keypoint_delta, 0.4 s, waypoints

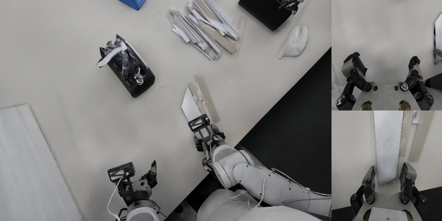R 146 838 -36, -19 91 37, 88 0 47, 73. L -102 736 -146, -21 79 58, 94 0 34, 119. Camera 853, 0 100 7, 100 0 0

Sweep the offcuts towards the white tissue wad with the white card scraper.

R501501500508501506491501496 L501500500505501502496501499
